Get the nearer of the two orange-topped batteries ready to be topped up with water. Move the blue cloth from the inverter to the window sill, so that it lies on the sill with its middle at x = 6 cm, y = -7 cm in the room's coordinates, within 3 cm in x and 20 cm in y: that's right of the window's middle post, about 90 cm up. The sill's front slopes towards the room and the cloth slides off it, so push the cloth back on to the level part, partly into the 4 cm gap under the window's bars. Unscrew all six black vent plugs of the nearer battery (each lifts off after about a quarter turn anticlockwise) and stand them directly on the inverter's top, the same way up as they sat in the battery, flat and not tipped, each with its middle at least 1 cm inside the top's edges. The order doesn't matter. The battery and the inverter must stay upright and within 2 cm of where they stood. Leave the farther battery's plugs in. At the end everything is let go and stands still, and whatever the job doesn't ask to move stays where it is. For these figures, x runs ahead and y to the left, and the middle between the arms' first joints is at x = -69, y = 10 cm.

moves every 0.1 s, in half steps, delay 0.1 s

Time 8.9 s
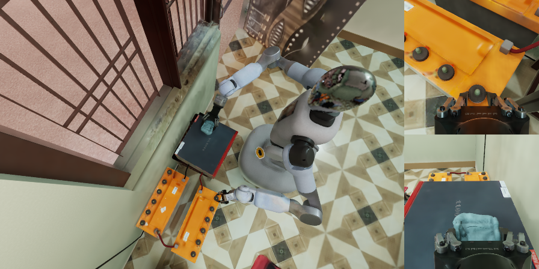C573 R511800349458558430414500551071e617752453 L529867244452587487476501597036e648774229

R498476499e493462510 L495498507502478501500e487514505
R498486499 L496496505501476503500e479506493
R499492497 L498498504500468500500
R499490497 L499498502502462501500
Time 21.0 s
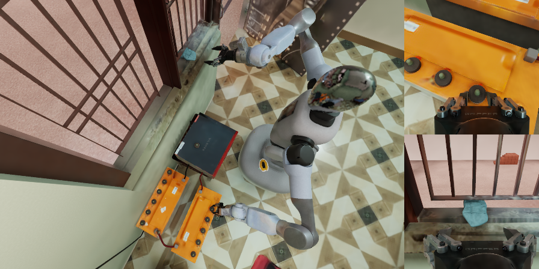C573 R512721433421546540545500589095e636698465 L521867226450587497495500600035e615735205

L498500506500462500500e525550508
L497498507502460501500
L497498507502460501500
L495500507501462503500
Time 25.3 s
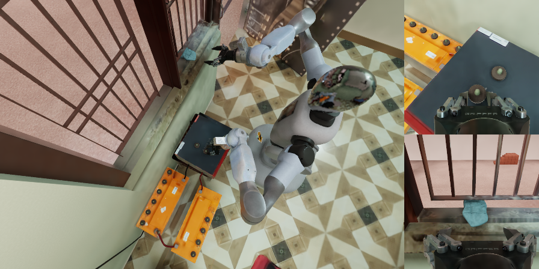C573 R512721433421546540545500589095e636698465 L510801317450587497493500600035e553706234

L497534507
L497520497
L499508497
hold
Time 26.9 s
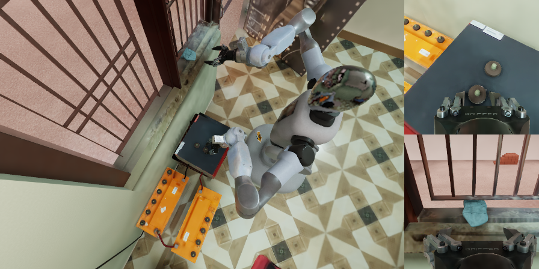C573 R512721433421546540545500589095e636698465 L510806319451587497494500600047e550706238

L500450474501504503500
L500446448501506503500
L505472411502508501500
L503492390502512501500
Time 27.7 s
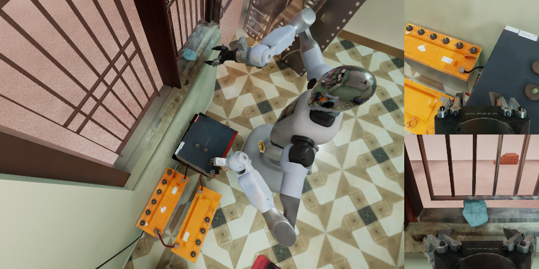C573 R512721433421546540545500589095e636698465 L510799284450587504510501599047e598733208

L506542383502508501500e624416475
L511558377497508497500e595382482
L517576374495508496500
L516584381497508497500
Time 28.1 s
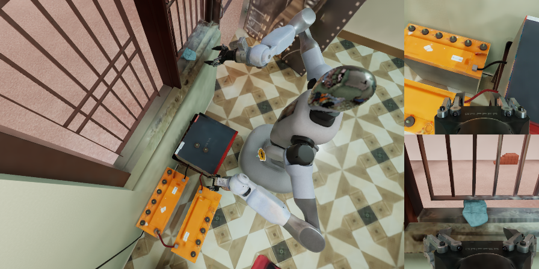C573 R512721433421546540545500589095e636698465 L510809262449586509518500598047e620727205

L517588394500508496500e528450501
L512586394499506497500e502440501
L516586392497508497500
L515586393497510497500
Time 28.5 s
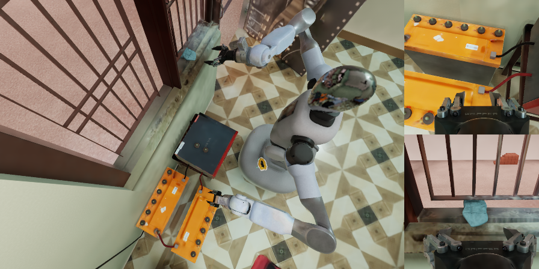C573 R512721433421546540545500589095e636698465 L513825243451586514526499596047e624719205

L513584393497508497500
L511584394499508497500
L511584394498508499500
L512584390496508498500e464528498
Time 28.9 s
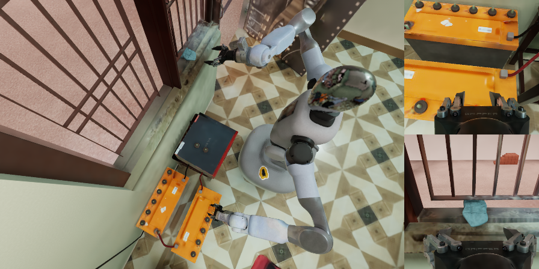C573 R512721433421546540545500589095e636698465 L514842223452586518534499594047e618719205

L510584404497508497500e457534499
L499580421498506499500
L495564456
L495548481
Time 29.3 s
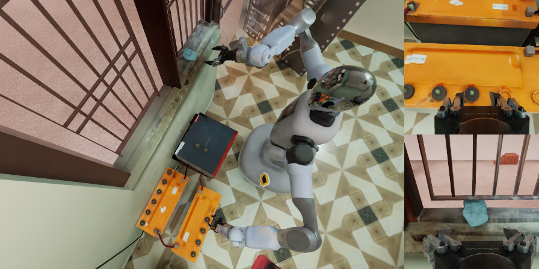C573 R512721433421546540545500589095e636698465 L516858208454587519539500592047e610723205

L494524499
L496506500
hold
hold
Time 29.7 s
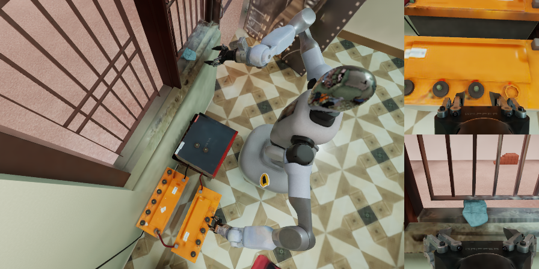C573 R512721433421546540545500589095e636698465 L515861208455587519539500592047e605725205

hold
L495504502
L492510503
L492516503
L490516502
L493516501
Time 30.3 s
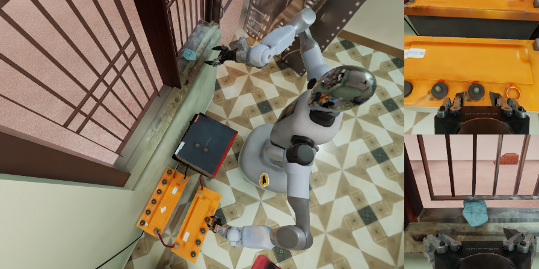C573 R512721433421546540545500589095e636698465 L514863209454587519539500592047e602726206

L492514503
L492514503
L490514502
L493508501500500500485
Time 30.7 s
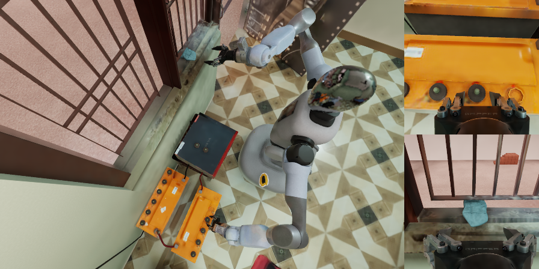C573 R512721433421546540545500589095e636698465 L512866209454587519539500592047e599727206

L498504499500500500485
L500500500500500500489
hold
hold
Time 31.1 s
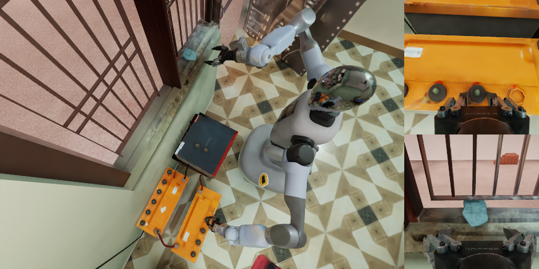C573 R512721433421546540545500589095e636698465 L512867209454587519539500592035e598727206

hold
L499500502500494500500
L498498504500486500507
L500498504499478502500
L499498506501472503500
L499498506502466501500
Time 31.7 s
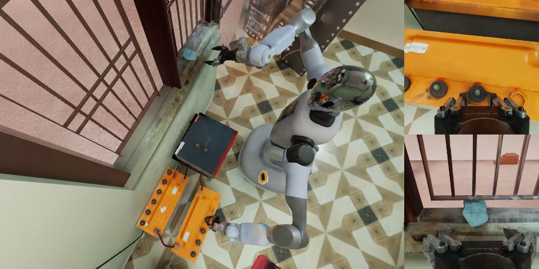C573 R512721433421546540545500589095e636698465 L512867209452587511524501597036e601728206

L499498506502462501500
L498498506502462501500
L498498506502462501500
L498498506502462501500
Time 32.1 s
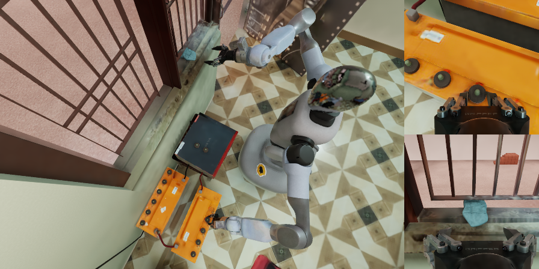C573 R512721433421546540545500589095e636698465 L512867209451587497496501600035e606731205

L498500506502462501500
L498500506502462501500e520538504
L496498505499462502500e517542505
L495498507501460503500
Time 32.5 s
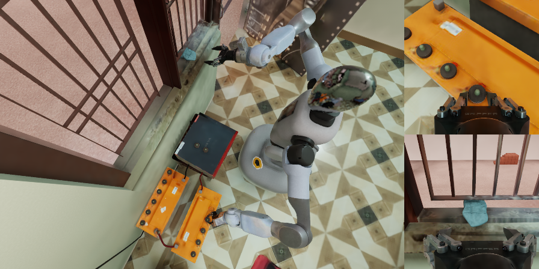C573 R512721433421546540545500589095e636698465 L512867209453587483468501595035e609737206

L496500505502460501500
L496500505502462501500
L494498504499462502500
L494498504499462502500
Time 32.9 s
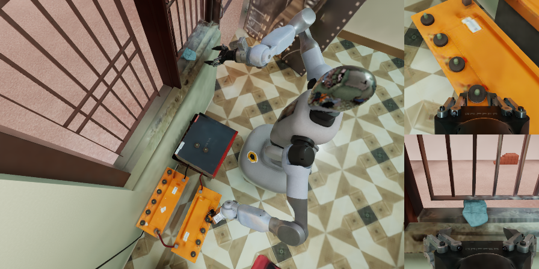C573 R512721433421546540545500589095e636698465 L512867209460587470442501581035e609745208

L494500504501462503500
L494500504501460503500
L495500502502460501500
L496500500502462501500
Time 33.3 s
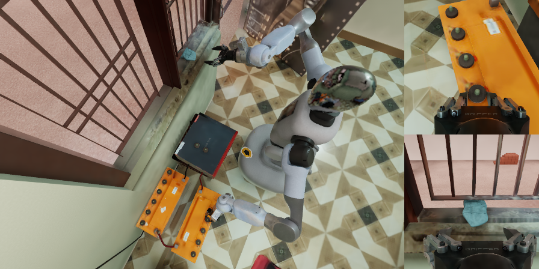C573 R512721433421546540545500589095e636698465 L512866209470587460421501561035e606753211

L498500499499462502500
L498492499499478502500
L496486498502494501500
L498482499
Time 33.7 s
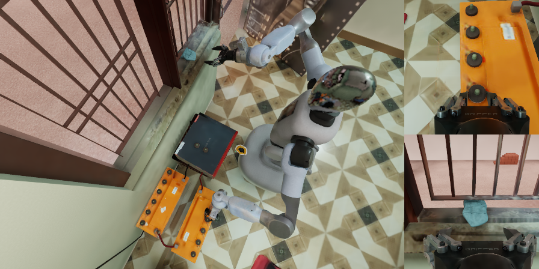C573 R512721433421546540545500589095e636698465 L512866208477587456412500547035e604759213

L498478499e507498499
L497486501e506502501
L500498504
L503502503
